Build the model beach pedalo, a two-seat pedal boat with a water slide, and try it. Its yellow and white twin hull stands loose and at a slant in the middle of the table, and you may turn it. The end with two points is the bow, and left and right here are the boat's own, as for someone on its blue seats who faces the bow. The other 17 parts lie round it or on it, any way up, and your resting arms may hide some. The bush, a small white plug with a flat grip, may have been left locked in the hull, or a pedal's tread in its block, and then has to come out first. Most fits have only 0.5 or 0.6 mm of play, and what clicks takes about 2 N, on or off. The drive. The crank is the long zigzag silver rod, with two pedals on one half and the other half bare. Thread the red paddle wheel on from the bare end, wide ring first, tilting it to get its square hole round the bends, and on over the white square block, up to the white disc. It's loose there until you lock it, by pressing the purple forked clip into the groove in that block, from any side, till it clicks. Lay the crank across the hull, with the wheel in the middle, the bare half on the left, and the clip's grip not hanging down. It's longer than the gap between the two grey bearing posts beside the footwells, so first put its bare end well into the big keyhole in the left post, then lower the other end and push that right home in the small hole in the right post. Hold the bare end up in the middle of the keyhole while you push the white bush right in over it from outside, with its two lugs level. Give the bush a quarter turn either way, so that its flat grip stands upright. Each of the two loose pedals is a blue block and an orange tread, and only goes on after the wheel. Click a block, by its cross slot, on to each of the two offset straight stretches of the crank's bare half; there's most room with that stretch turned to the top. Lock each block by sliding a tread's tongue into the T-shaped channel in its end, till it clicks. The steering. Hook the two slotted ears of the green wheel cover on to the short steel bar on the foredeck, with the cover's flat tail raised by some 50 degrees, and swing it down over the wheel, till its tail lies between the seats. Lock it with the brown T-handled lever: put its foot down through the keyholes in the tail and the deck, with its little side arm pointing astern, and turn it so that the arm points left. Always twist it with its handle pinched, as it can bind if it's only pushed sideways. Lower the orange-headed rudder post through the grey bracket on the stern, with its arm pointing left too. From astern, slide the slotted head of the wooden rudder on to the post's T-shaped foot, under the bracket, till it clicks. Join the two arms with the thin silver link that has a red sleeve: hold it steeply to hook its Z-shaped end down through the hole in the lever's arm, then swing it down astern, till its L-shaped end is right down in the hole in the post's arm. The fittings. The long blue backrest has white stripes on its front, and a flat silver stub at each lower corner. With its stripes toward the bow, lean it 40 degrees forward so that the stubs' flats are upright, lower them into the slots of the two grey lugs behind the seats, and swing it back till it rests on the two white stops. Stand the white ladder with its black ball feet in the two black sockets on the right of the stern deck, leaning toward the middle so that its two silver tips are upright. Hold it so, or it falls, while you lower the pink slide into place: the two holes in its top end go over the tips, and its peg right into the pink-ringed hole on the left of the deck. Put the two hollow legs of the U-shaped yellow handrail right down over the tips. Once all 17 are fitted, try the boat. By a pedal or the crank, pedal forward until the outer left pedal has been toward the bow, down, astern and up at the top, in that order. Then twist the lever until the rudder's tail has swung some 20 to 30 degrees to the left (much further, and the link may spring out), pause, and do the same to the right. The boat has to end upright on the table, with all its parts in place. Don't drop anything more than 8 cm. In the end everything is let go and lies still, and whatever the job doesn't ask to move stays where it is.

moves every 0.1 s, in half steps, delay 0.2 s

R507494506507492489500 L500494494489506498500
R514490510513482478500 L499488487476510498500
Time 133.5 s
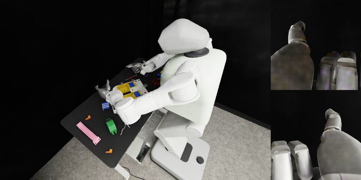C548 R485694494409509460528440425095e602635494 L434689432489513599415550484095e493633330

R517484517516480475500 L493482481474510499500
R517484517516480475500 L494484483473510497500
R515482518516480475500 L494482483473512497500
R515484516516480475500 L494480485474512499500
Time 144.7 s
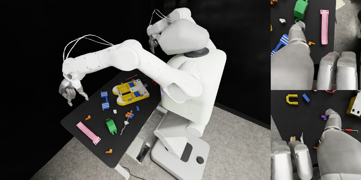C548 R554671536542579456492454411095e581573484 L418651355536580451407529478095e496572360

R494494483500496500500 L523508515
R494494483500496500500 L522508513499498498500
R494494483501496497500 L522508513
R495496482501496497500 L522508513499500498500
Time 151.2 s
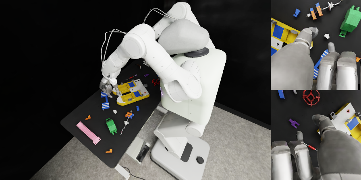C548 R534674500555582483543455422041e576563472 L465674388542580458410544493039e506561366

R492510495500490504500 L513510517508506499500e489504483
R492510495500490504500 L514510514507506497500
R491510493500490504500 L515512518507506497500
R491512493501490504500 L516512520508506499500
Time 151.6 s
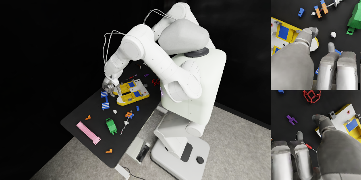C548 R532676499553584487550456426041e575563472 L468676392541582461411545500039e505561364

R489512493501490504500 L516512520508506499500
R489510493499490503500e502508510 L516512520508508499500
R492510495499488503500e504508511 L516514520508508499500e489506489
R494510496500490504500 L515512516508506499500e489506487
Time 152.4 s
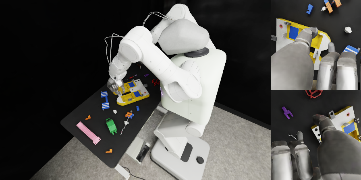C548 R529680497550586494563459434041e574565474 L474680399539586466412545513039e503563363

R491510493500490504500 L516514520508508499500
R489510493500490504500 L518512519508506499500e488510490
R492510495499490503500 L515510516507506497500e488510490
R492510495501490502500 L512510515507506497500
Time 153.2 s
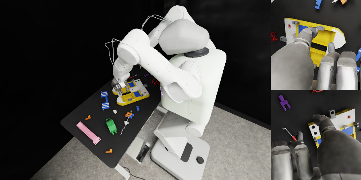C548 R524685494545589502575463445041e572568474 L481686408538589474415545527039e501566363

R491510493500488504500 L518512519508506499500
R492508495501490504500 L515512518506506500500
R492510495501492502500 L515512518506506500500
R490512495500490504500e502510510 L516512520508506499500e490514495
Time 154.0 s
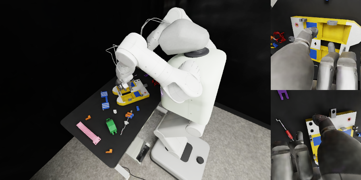C548 R520689492539592509584468457041e571571475 L487690415536591480418542540039e498570364

R492510495501490504500 L515512516508506499500
R492510495499490503500 L513512518508506499500
R492510495499490503500 L516512520508508499500
R490510495500490504500 L516512520508508499500
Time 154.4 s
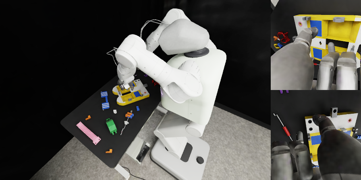C548 R518691491536593512588471463041e570572475 L491692419537592484421540546039e498573365

R489510493500490504500 L518512519508506499500
R489512493501490504500 L518512519508506499500
R489512493501488504500 L518512519508508499500
R492510495500490504500e502510510 L513510518508508499500
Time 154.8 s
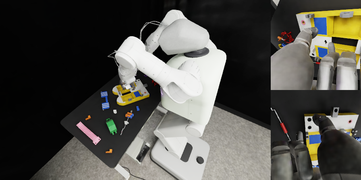C548 R516693489532594515592473471041e569574475 L495695424537592488424537553039e497576366

R492510495500492504500e504510511 L515512518508506499500e490520497
R492510495500490504500 L515512518508506499500e490522497
R491510493500490504500 L515512518507506497500
R490510495501490504500 L516512520508508499500
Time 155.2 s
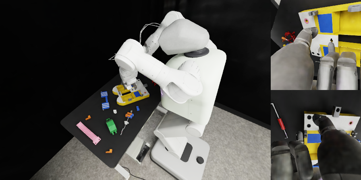C548 R514695488528594517594476477041e568576476 L498697427537593491427535558039e496579367

R490510495501490504500 L518514519508508499500
R491512493500488504500 L519512521508506499500
R492510495499490503500 L515510518508506499500
R492510497501492502500 L515510516508506499500
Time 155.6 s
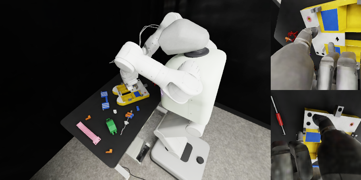C548 R511698487523595519597480486041e567578476 L501700432537593495430531565039e495583369

R490510495501490504500 L515512518508506499500e493524498
R489512493500488504500e501514508 L517514521507508497500e491528499
R492512495500490504500e502514510 L516514520507506497500
R492512495500490504500 L518512519508506499500
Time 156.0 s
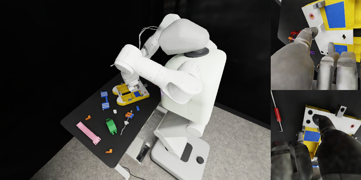C548 R509700486519596521598482494041e566581476 L504702436538592499434528570039e494587370

R489510493500490504500 L518512519508508499500
R492510495500492504500 L515512516506508500500
R492510495501490504500 L515512516506506500500
R492510495501490504500 L516510520508506499500e495526498
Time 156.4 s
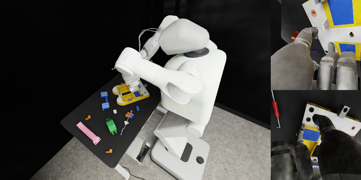C548 R507702484515596522599485500041e565583477 L508705440539592502438525574039e494592371

R492510495500490504500 L518512519510508498500e494530496
R492512495499488503500 L515514518507506497500
R489512493501488502500 L518512519508506499500
R489512493501490504500e501516508 L518512519508508499500
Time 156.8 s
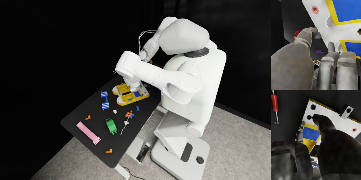C548 R506704483510597523599488507041e564585476 L511707443540592505441521578039e494596372

R492510495500492504500e504514511 L515512518507506497500
R495510498500492504500 L515512518508506499500e497528497
R492510495500490504500 L517512517508508499500e497530497
R490510495501490504500 L515512518508506499500
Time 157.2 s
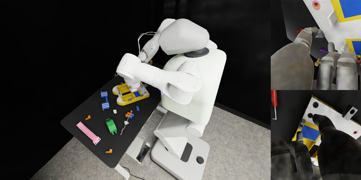C548 R503706482505597524598491516041e564588477 L515709448541591509446516583039e494601374

R491512493501490504500 L518512519508506499500
R491512493500490504500 L518512519508508499500
R492510495499490503500 L515512518508508499500
R492508497501490502500 L515510516506506498500e500530496
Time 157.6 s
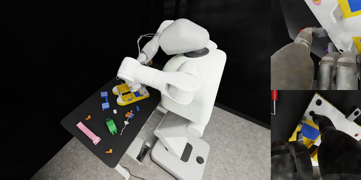C548 R501708481500597525597494523041e563591477 L518712452542590512450511586039e494606374

R495506498501494502500e505512509 L510506509e496524491
R497506497499496503500e506512511 L507508506504502499500
R496506500499496503500 L511508511506504500500
R495506498501494502500 L511508513506504500500
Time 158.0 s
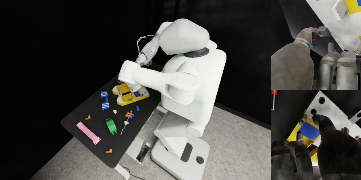C548 R500710480498597524596495528041e562593477 L520713454543589514453509588039e495611374

R495508498501494502500 L511506511
R495506498501494502500 L509506507504504499500
R497506497 L507506508e499522492
R497504497501496502500 L507506508504504500500e498522490
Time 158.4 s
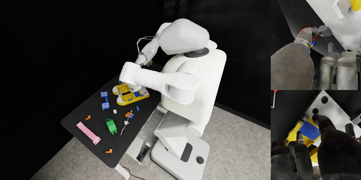C548 R499711479495597524595496532041e562595477 L522715456544588516455506589039e496613375

R497504497499496503500e505508509 L504506505
R497504499499496503500e508510510 L504504505
R498504501 L507502506502502499500
R497502499500498500500 L506502504
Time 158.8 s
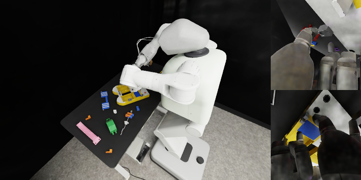C548 R498712479493597524594498535041e562596478 L523716458544588517457504590039e496617374

R497502499 L504504505502502499500e499516492
R497502499501496502500 L504504505504502499500e498518490
R497504497 L503504503
R497504499 L504502505503502501500
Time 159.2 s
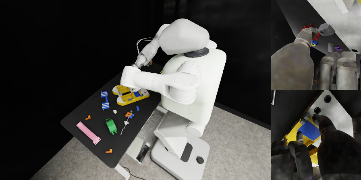C548 R497712478492597524593498537041e562597478 L524716459545587518458503591039e496619374

R497502499500498500500 L504502505
R497502499 L505504502502502499500
R499502498501496502500 L506504504e501518491
R497502499 L504504505502502499500e500518489
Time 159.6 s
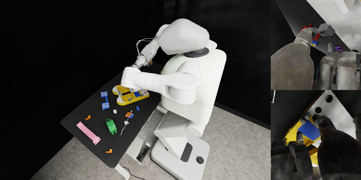C548 R497713478492597524593498538041e562598478 L525717460545587519459502591039e497620374

R497504499e505508509 L501504502502502499500
R499502498498498501500e508508510 L503502501
hold
hold
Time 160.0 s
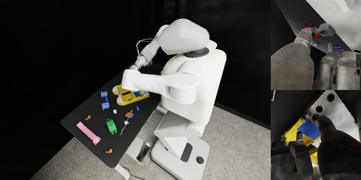C548 R496713478490597524592499540041e562599478 L525717461546587519460501592039e497623373

hold
hold
R499506503 L503506501
R499512503 L505510502
R501514502 L508510503
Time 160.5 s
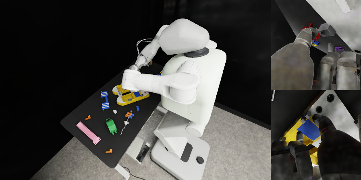C548 R496714478490597524592500540041e563600479 L526718461546587519460501592039e497623374

R499512503 L507508502
R499510503 L505508502
R500510500 L503508503e502518493
R500508500 L505508502e501518491
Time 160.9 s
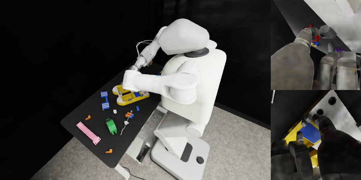C548 R496716479490597524592500540041e562602479 L527719462546587519460501592039e498625374

R501508502 L504510499
R501506502 L504506499
R500506500 L503504501
R498506501 L503506501
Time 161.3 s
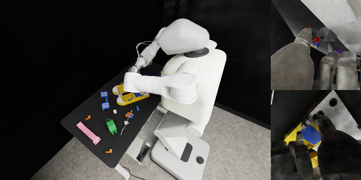C548 R496718479490597524592500540041e562603479 L528721462546587519460501592039e499627373

R500506500 L503506501
R500506500 L503506501
R499506503 L504506500e501516491
R499506503 L504506500e502518489
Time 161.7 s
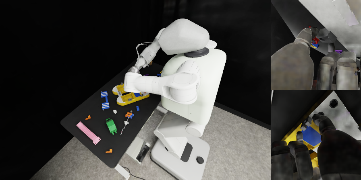C548 R496719479490597524592500540041e562605478 L528722462546587519460501592039e499629373

R500506500 L502508499
R500506500 L503508501
R498506501 L503506501
hold
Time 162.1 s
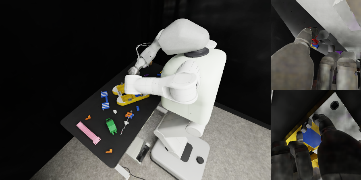C548 R496720480490597524592500540041e562606478 L529723463546587520460500592039e500631373

hold
hold
hold
R500500500500500500460 L502500499502500499461
R500500500500500500460 L502500499502500499461
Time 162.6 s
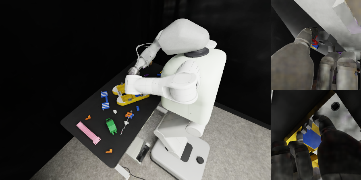C548 R496721480490597524592500540041e562607478 L529724463546587519460500592039e500631373

R500500500500500500482 L500500500500500500484
R500500500500500500482 L500500500500500500484
R500500500500500500482 L500500500500500500484
hold
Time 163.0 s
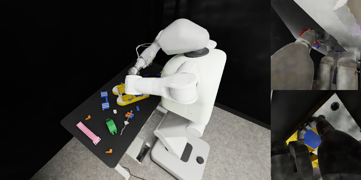C548 R496721480490597524592499540022e562606478 L529724463546587520460500592020e500631373

R502500499500502500490 L501500497
R506500498500504500490 L504500494500504500490
R513500499500510500490 L507500489500510500490
R517500500500514500490 L509500484500512500490
R523500498500516500490 L511500479500516500490
R526500496500518500490 L514500475500518500490
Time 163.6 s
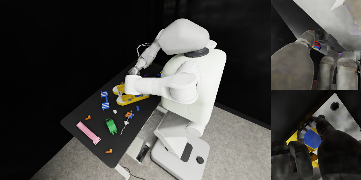C548 R498721479491597524593500536022e562605479 L530724461547586518464500593020e500631372

R517500500500512500490 L509500484500512500490
R516500498502510499490 L507500485500510500490e496506489
R521500499502514499490 L510500481500514500490e495506487
R521500499500514500490 L507500480500514500490
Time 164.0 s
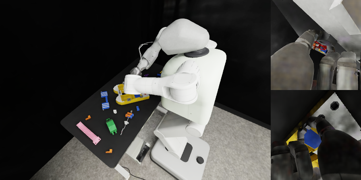C548 R502721478494597525597500525022e563603480 L533724457548587513475500597020e499630372

R513500499500510500490 L504500488500508500490
R513500499500508500490 L504500488500508500490
R516500498502510499490 L505500485500510500490
R516500498502512499490 L505500485499510503490
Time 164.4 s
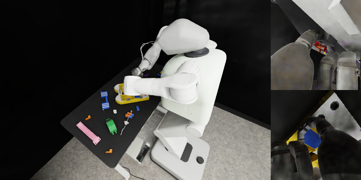C548 R505721478495597525598500518022e564601481 L534724454549586509482500598020e498631370

R515500499500510500490 L503500486499510503490
R511500500500508500490 L502500489500508500490
R511500500500508500490 L501500491500506500490e499506492
R511500500502508499490 L501500491500506500490
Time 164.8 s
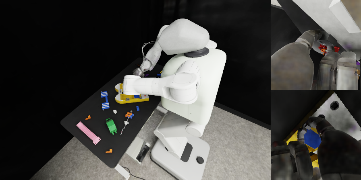C548 R508721477497597525599500511022e565600481 L535724451549587505490500599020e498630370

R510500498501506497490 L501500491500506500490
R508500499499506498490 L501500491500506500490
R508500499500506500490 L501500491500506500490
R508500499502506499490 L502500493
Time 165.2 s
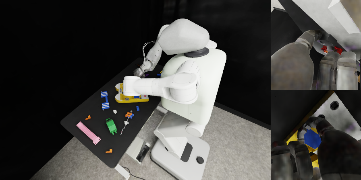C548 R510721476499597525600499506022e565599482 L536724449550587503494500600020e498631369

R508500499502506499490 L500500494500504500490
R508500499 L500500494500506500490
R506500500500504500490 L500500494
R506500500500506500490 L500500494500504500490
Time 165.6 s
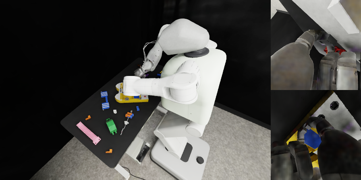C548 R511721476500597526600499503022e566599482 L536724448550586501498500600020e498630369

R508500499500506500490 L499500492500504500490
R509500501500506500490 L500500494500504500490e498506490
R507500502 L500500494501504502490e498508490
R506500500502504499490 L500500494500504500490
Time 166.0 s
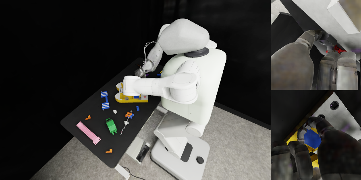C548 R512721475500597525600500500022e566599482 L537724446550586500501500600020e498630369

R506500500502506499490 L500500494500504500490
R505500502 L499500496
hold
hold
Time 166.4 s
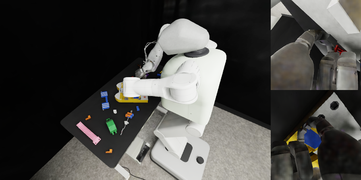C548 R513721475501597526600500497022e566599482 L537724445550587498504500600020e497631368

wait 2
R501500502500500500519 L498500501500500500519
R501500502500500500519 L498500501500500500519
R501500502500500500515 L500500500500500500513
hold
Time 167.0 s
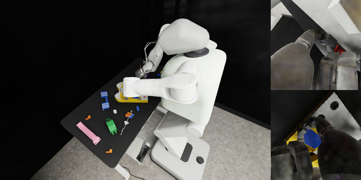C548 R514721475501597526600500496032e566599482 L536724445550587498504500600031e497631368

hold
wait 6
R500492506
R501482515500502500500
R501478519
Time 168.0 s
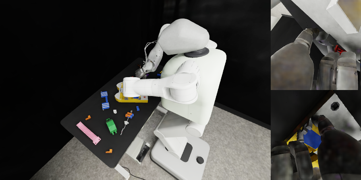C548 R514720475502597525600499496033e567598483 L537724445550587498504500600032e497631368

R501478521498504501500
R501478521
R499478520498502501500
R499482515
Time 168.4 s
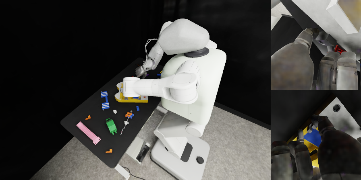C548 R514716479502597525600500495033e569595484 L537724445550587498504500600032e497631368

R502482516489514504500
R503480518479526508500
R501486513485518506500
R501488513485518506488
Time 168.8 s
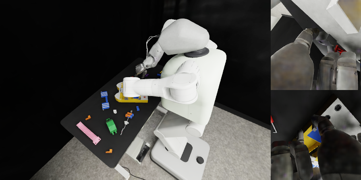C548 R514712482501598519599501488033e573593487 L537724445550587498504500600032e497631368

R501486519479526508488
R503488525475530507494
R502490523475530507500
R505490524476530509500
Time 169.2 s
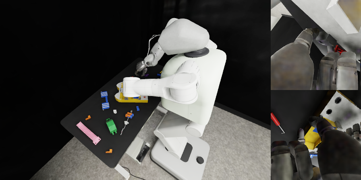C548 R515709486498600502595503468024e581594492 L537724445550587498504500600032e497631368

R505488526476530511500
R506488528478528510500
R508490527479526508500
R505492519485518506500
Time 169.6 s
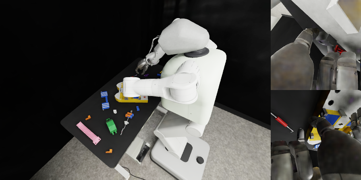C548 R516707491489599487586502448024e590596497 L537724445550587498504500600032e497631368

R505492519487518505500
R507490523484522508500
R506490521486520508500
R507490523488518507500
